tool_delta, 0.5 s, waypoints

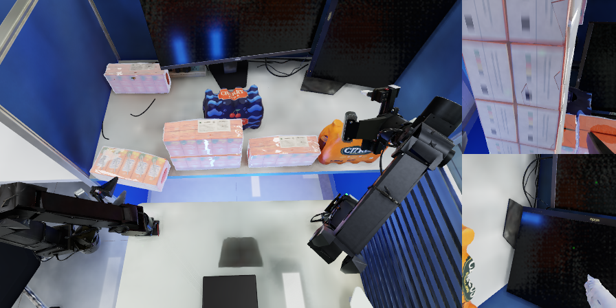R 350 509 401, -17 50 85, -10 -86 50, 87. L -362 780 292, 29 20 94, 5 -98 20, 84. Camera 828, 1 88 47, 100 -1 0

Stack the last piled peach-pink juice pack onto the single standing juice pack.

R500500500500500500501 L498495528488500501501
